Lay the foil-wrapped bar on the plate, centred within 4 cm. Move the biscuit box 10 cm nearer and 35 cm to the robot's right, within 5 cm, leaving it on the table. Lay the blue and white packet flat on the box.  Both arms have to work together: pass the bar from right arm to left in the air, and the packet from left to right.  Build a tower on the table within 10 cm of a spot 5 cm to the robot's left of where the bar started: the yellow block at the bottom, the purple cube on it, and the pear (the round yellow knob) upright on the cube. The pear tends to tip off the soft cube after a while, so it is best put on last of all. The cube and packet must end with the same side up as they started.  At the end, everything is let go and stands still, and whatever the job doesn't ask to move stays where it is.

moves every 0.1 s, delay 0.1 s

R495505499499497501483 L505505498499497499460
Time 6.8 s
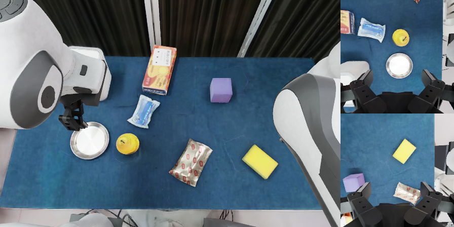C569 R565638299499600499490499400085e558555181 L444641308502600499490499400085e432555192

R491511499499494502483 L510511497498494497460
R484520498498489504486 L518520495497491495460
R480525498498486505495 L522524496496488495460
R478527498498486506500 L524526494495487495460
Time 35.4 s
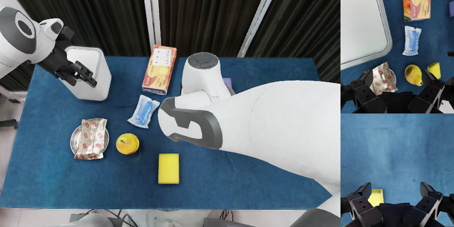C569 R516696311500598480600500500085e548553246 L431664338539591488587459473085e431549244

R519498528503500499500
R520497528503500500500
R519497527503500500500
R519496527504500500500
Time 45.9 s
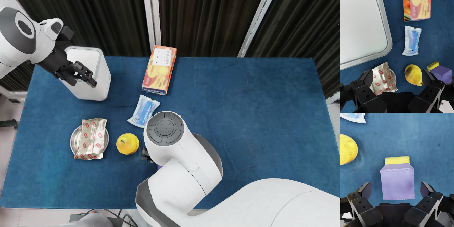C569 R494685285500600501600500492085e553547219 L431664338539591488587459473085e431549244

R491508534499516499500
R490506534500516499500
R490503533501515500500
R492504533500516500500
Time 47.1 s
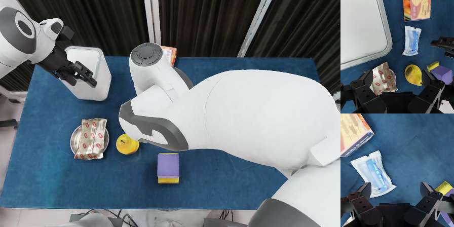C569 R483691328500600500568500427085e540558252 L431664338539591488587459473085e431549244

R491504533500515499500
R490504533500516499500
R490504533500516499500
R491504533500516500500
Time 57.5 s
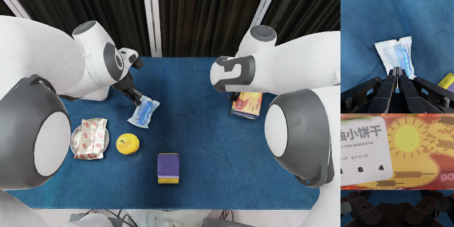C569 R559713359501600499473500404085e556571274 L467701340531593478577462448001e442559270

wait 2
L500510502
L500520504
L500522503
L501515502
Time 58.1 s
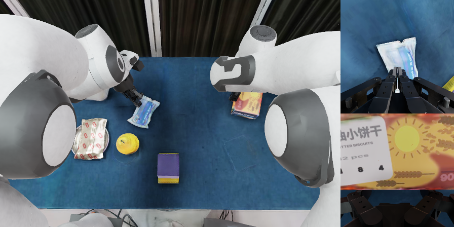C569 R559713359501600499473500404085e556571274 L466706341531593478577462448001e442561273

L501505501
L500504501
L504503495
L509501489
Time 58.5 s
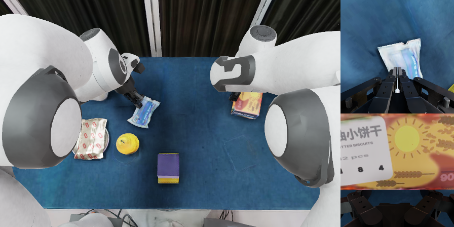C569 R559713359501600499473500404085e556571274 L467709341531593478577462448001e443563275

L514500482
L515500480
L514500482
L511500485
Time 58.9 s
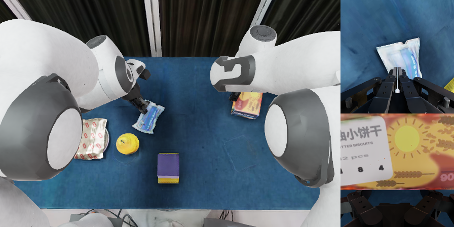C569 R559713359501600499473500404085e556571274 L472709334531593478577462448001e444561273

L508500488
L504500493
L504500495
L504500494
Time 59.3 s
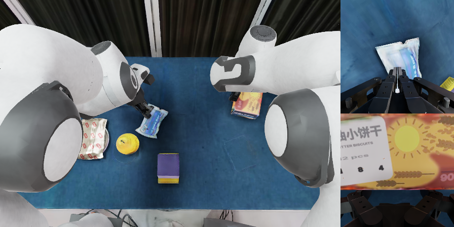C569 R559713359501600499473500404085e556571274 L475709330531593478577462448001e445560271

L506500492
L505500493
L504500493
L504500493
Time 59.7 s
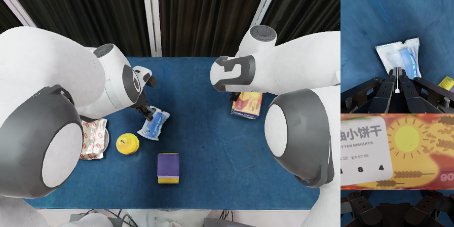C569 R559713359501600499473500404085e556571274 L478709328531593478577462448001e446559270

L503500495
L502500498
hold
hold
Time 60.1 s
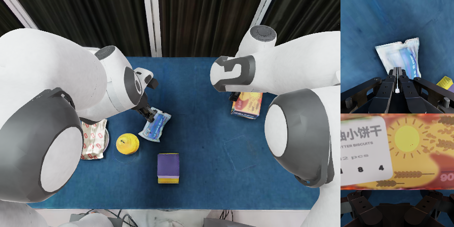C569 R559713359501600499473500404085e556571274 L478709327531593478577462448001e446559269

hold
R494497502500500500460 L500496499500501500540
R488493504500500501460 L500492499500501500540
R483480505501495504460 L499487499500500499540
R484471504502489506460 L498485499499498499540
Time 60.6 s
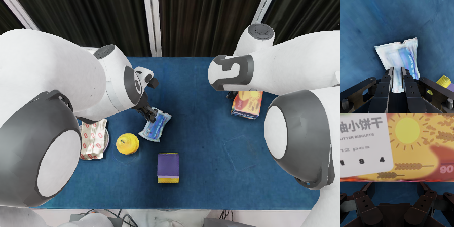C569 R555711360500600500475500403069e556570273 L479707327531593479576462448018e446558268

R491474502501491506460 L497488499499498499533
R488479496502490507460 L497491498499497498524
R480480494503485509460 L496493497498496497515
R474481486505485509463 L495493497498495496506
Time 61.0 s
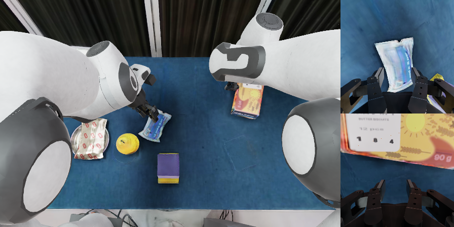C569 R550700361490599503492502400033e559565268 L478703326534592479578460451052e444556264

R474486481504486508471 L495493499498495496500
R472497478505486508480 L496495498498496496500
R472499480506487508489 L496495498498496496500
R473498479506487508500 L496494498498495495500
